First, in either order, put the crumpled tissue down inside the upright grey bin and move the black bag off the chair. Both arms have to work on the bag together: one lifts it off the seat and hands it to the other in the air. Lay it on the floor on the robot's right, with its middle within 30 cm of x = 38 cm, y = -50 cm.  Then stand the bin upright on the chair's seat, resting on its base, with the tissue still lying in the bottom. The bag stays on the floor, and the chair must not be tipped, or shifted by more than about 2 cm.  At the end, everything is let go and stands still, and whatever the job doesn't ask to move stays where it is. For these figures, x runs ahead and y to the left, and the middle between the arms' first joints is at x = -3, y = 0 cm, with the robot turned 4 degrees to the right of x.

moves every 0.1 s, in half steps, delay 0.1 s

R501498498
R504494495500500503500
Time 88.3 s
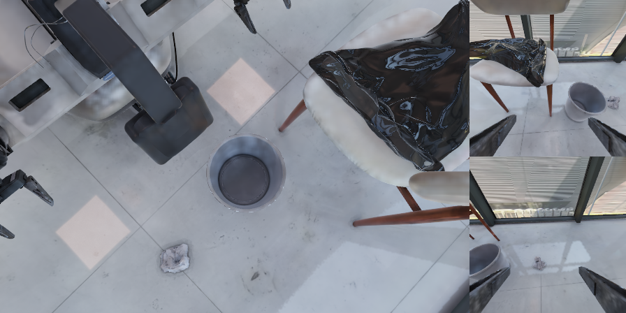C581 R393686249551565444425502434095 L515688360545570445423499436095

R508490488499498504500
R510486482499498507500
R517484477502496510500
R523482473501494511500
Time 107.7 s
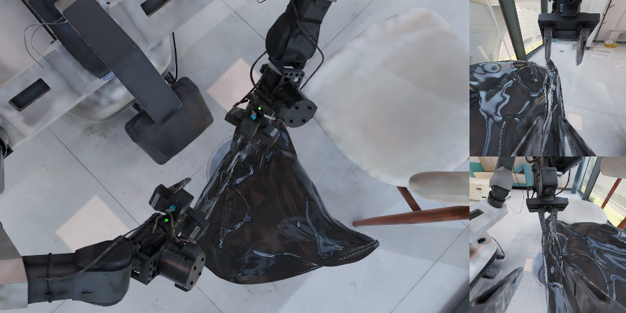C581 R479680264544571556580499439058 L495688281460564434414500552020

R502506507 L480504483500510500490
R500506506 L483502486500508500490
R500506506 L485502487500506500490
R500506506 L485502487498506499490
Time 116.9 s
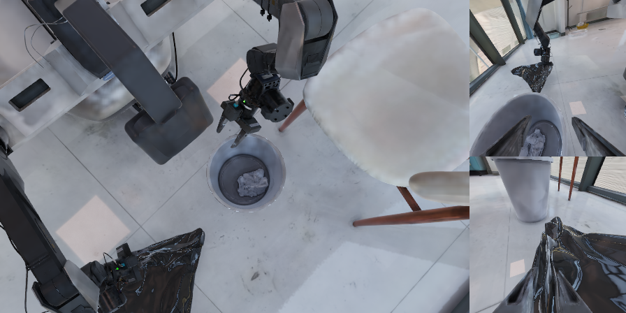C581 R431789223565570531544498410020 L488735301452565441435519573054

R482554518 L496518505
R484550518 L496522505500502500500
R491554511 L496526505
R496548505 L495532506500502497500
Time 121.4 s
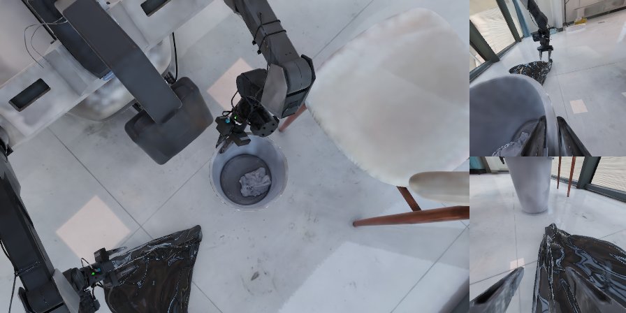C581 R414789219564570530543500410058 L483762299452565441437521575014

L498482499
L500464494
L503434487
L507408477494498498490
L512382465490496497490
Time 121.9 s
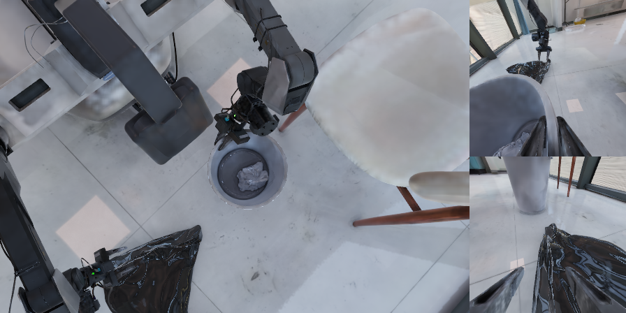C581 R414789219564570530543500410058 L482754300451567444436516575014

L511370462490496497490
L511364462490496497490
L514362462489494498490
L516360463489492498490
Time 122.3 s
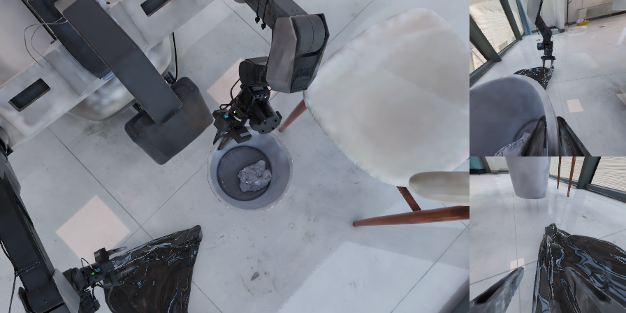C581 R414789219564570530543500410058 L483736296452568444435516574014

L516360466487492497490
L515360468487490497490
L517358465486488498490
L519356466487488500490
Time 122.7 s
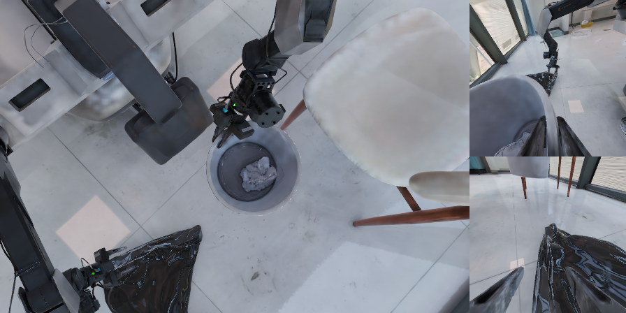C581 R414789219564570530543500410058 L484712293456569442431516570014

L520356470487486500490
L523356473486484498490
L524358476486484501490
L530358478487484502490
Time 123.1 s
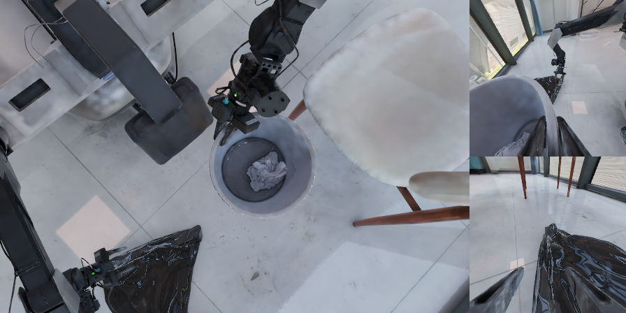C581 R414789219564570530543500410058 L486692291462569439426517565014

L533362481487482502490
L540364481486480501490
L543366484487480502490
L550372485490478502490
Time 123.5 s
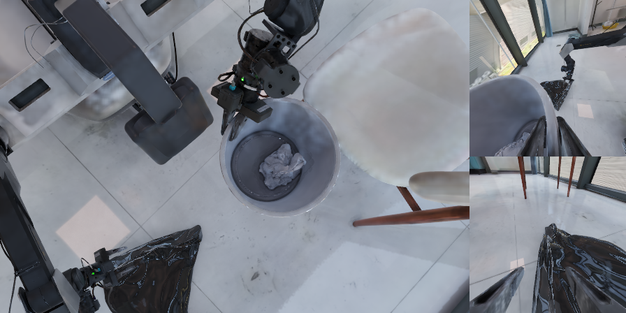C581 R414789219564570530543500410058 L493667289472568433418519554014

L553376485489476504490
L553394485489476504490
L549412486492476503490
L540438490495480503490
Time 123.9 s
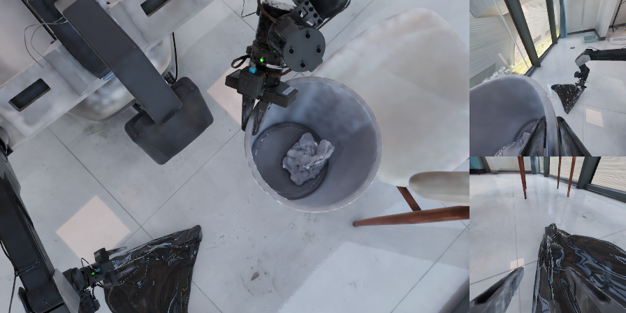C581 R414789219564570530543500410058 L504649287485566427410521538014

L529456491495486503490
L515476495496494502490
L507488495
L503494497
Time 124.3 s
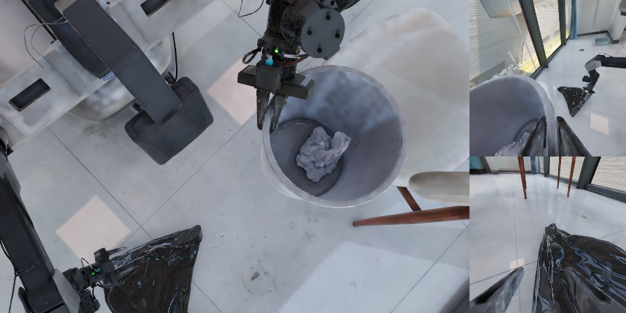C581 R414789219564570530543500410058 L507643286488565425408520532014

L504496498
L504496498
L504496498
L504496498
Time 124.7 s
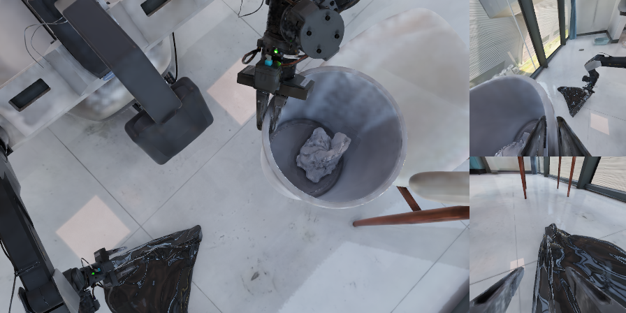C581 R414789219564570530543500410058 L507643286488565425408521533014

L503496500
hold
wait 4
L520492499500492500490
L537486497500486500490
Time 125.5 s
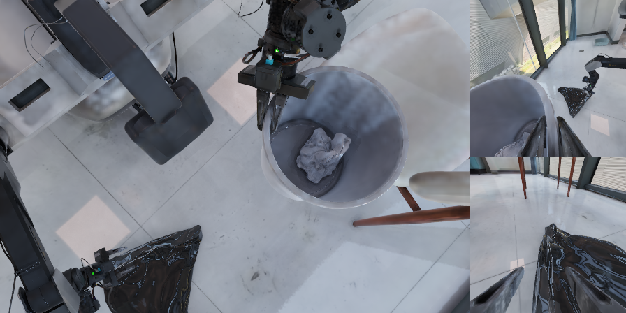C581 R414789219564570530543500410058 L508643286489564424407521531014

L558480500500478500490
L570482502500474500490
L553488503500480500490
L554494504502480501490
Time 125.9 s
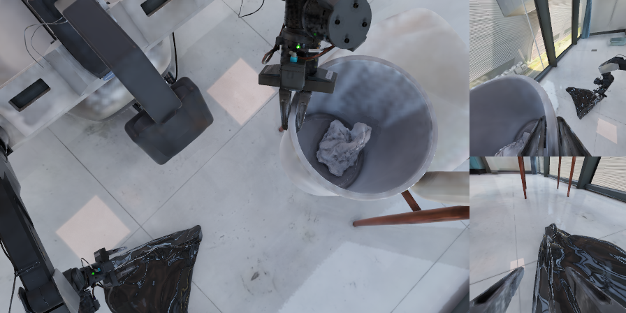C581 R414789219564570530543500410058 L520639285501564423404521517014

L564498505502476501490
L563498507503476500490
L567500511503472500490
L573504510502470501490
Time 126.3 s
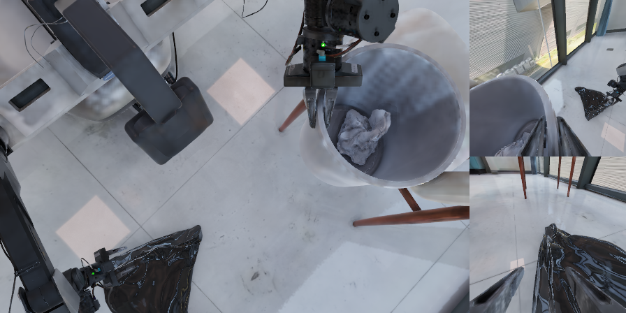C581 R414789219564570530543500410058 L530639286510565424402521505014

L570504510500470500490
L573504513501470498490
L575506511501472498490
L569508512503474497490
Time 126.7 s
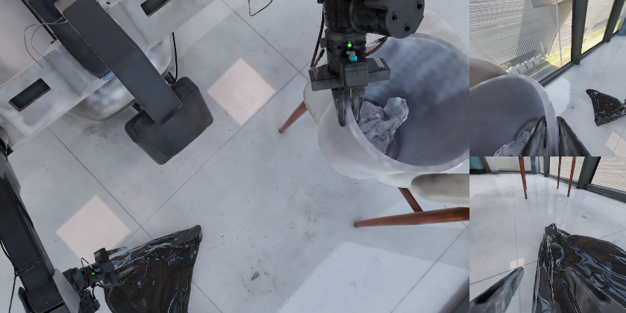C581 R414789219564570530543500410058 L543639288522565427403518487014

L572508517504472495490
L575510517503472497490
L564508515504476495490
L565508522505476494490
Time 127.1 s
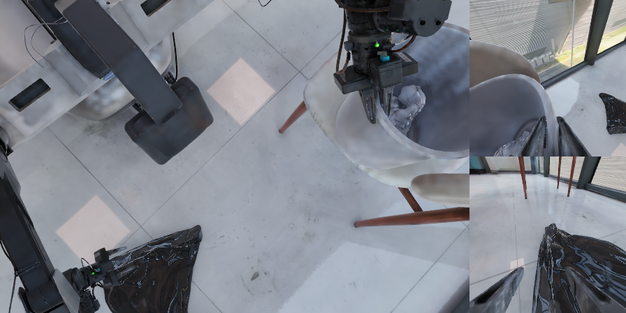C581 R414789219564570530543500410058 L555641290535565433406521471014

L568506525504476498490
L560504525504480495490
L562502529505478494490
L565500535503476497490
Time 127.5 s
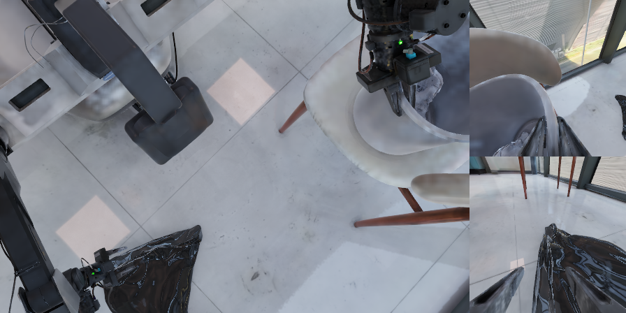C581 R414789219564570530543500410058 L565642294541566436409519462014

L556500533504480495490
L555504537504480495490
L554504541503480497490
L550516540504480495490
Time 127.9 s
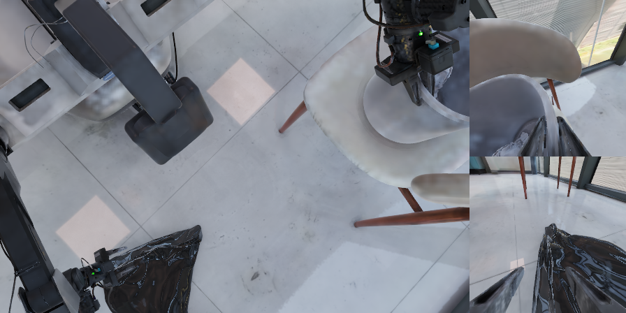C581 R414789219564570530543500410058 L574643300547566442414520453014

L539530534504484495490
L517534520503492500490
L506530511
L502518504
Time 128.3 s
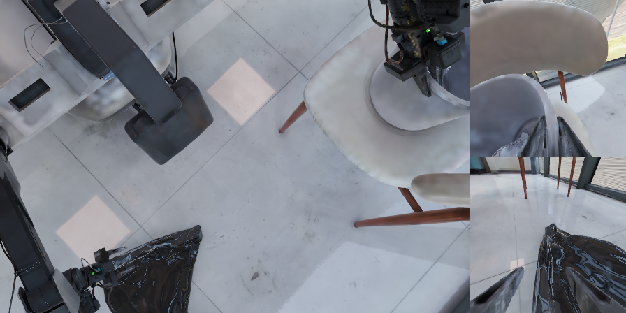C581 R414789219564570530543500410058 L579649304552567448418522447014

L497510500
L499500502498498499535
L500498500498500499535
L500502503499498502526
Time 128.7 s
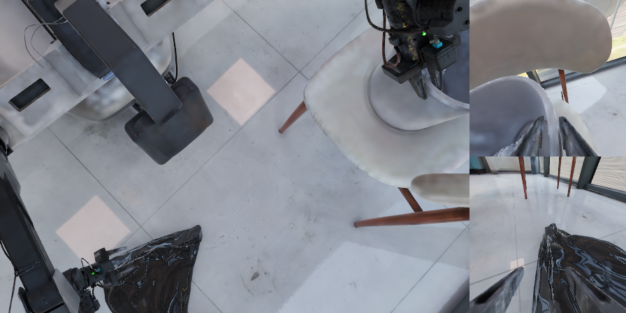C581 R414789219564570530543500410058 L579649304553565446418523447041

L499508504500498503507
L499510504
L498510506
L499510504
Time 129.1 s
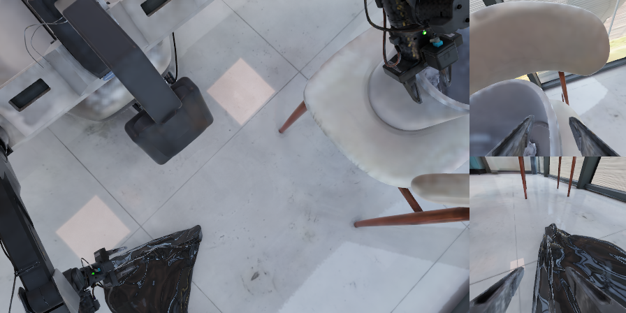C581 R414789219564570530543500410058 L579649304553565446418524448047

L496494502
L492480501
L486460498
L481446497
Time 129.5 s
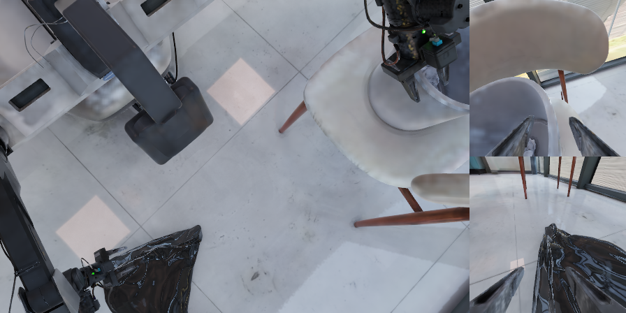C581 R414789219564570530543500410058 L577647304552567447418523447047

L473436498
L469430499
L480454499
L494478498
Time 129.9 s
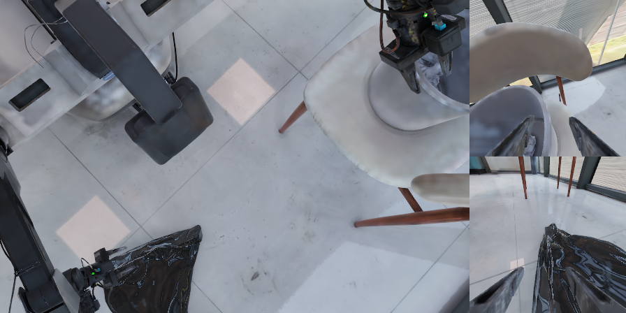C581 R414789219564570530543500410058 L572635304553565446418523447047

hold
hold
hold
hold
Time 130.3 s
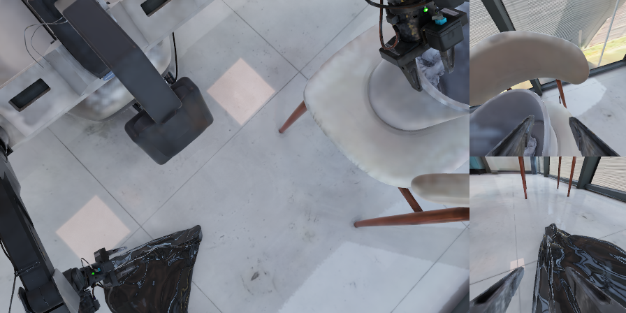C581 R414789219564570530543500410058 L572635304553565446418523447047

hold
hold
hold
hold
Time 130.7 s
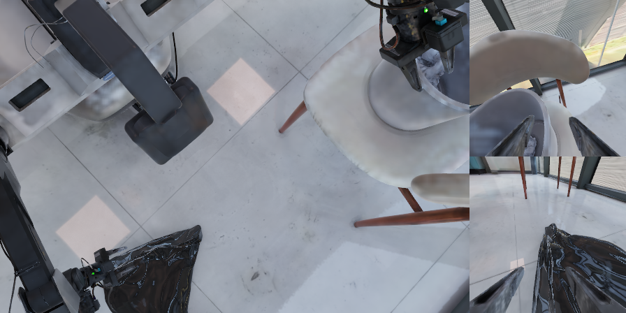C581 R414789219564570530543500410058 L572635304553566446418523447047

hold
hold
hold
hold
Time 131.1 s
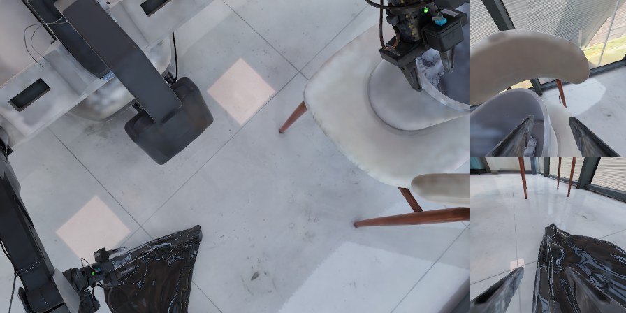C581 R414789219564570530543500410058 L572635304553566446418523447047

hold
hold
hold
hold
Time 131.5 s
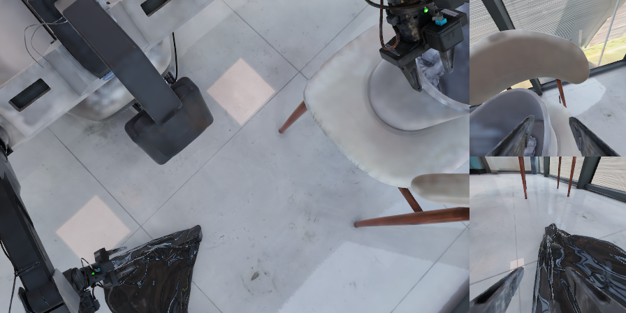C581 R414789219564570530543500410058 L572635304553566446418523447047

done
